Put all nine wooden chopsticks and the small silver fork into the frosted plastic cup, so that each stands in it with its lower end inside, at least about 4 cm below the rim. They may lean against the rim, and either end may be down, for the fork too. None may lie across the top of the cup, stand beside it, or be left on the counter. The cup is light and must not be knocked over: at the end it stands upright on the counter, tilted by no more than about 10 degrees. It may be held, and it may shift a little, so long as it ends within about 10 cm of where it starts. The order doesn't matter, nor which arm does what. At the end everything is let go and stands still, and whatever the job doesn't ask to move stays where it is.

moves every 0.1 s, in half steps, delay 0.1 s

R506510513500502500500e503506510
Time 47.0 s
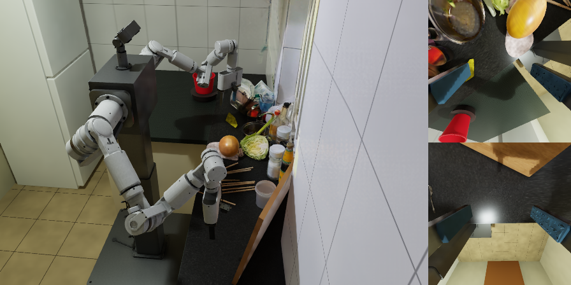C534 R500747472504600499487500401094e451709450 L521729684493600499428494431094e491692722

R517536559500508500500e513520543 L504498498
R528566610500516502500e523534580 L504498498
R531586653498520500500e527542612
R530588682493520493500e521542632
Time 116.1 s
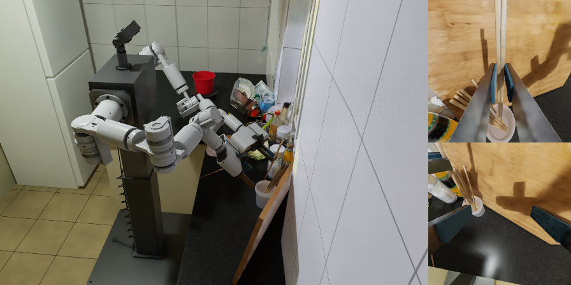C534 R538722514565576503504500400094e464650448 L564723543565528430427501432011e480714660

L498528502
L498528502
L496528500
L496528500
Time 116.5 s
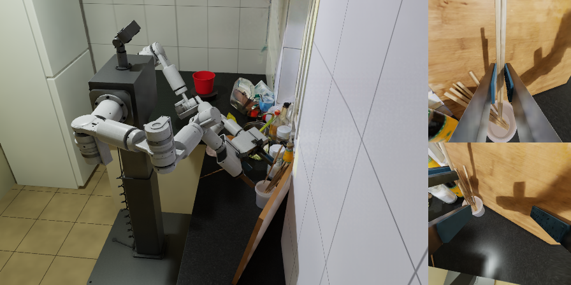C534 R538722514565576503504500400094e464650448 L564729544565528430427501432011e478717660

L498518500
L500516502
L498524502
L498530502
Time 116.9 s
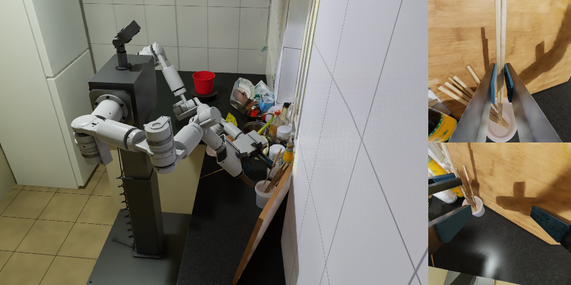C534 R538722514565576503504500400094e464650448 L564734544565528430427501432011e475719659

L498528500
L498528500
L498528500
L498528502
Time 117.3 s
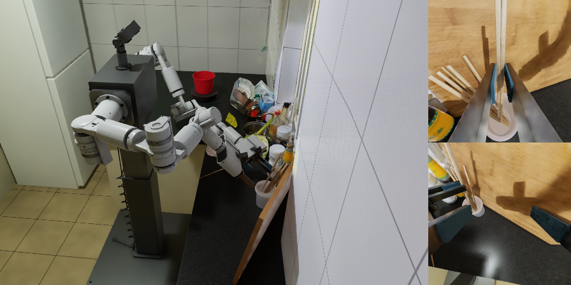C534 R538722514565576503504500400094e464650448 L563740544565528430427501432011e472721658

L498516500e502500504
L498516500e502500504
L500522502
L498528500
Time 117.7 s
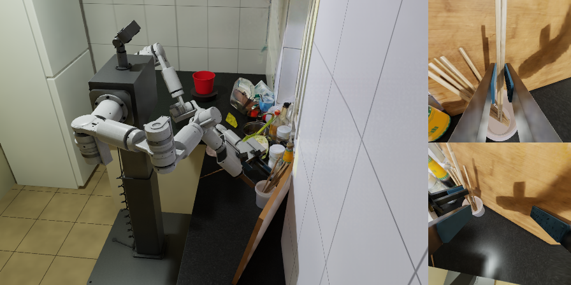C534 R538722514565576503504500400094e464650448 L563744544565528430427500432011e471722657

L496528500
L496528502
L498528502e491504495
L498528500e491502493
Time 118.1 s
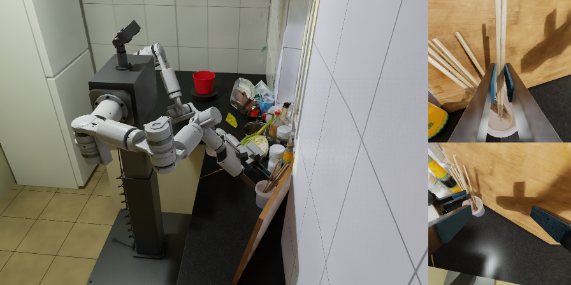C534 R538722514565576503504500400094e464650448 L563750545565528430427500432011e467724655

L498518500
L498504498502500500518
L500500500500500500518
L500500500500500500511
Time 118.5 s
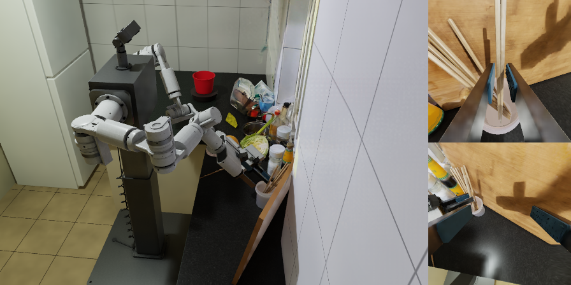C534 R538722514565576503504500400094e464650448 L562753545565528430426501432022e466724654

hold
hold
hold
L475474527511500511500
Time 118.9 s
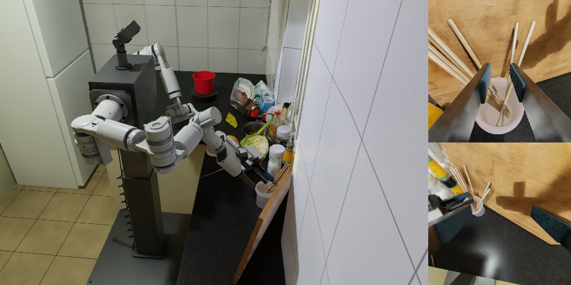C534 R538722514565576503504500400094e464650448 L562753544565528430426501432027e468723656

L450450554523500522500
L419462571534502532493e598444602
L404472579541504540493e568448565
L431486548525506527500e535468528
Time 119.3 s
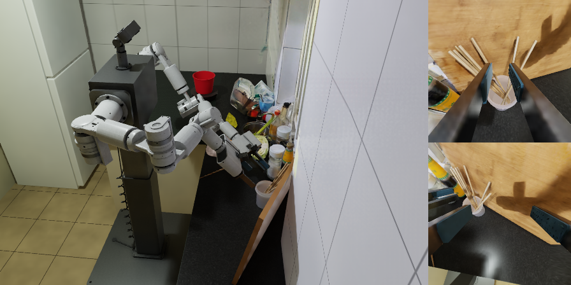C534 R538722514565576503504500400094e464650448 L555742554562545436428501431024e481717669

L479500508505502508500
L498504502
hold
hold
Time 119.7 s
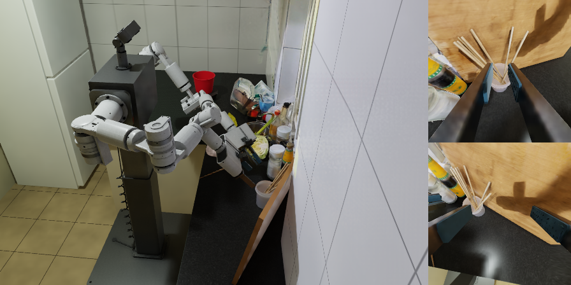C534 R538722514565576503504500400094e464650448 L550740558558553438427501432022e485714672

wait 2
L503510508501496506500e500500500
L509532529500482518500e496504498
L515560559498466534500e491508495
L507586584499452548500e489512493
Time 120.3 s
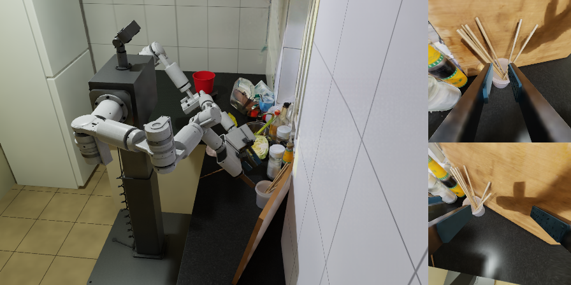C534 R538722514565576503504500400094e464650448 L551745563558559444434493425022e484714671

L491604604502440558500e487512489
L467612616503434564500e485514488
L437610622508430568500e483514490
L411604619512430567500e482514486
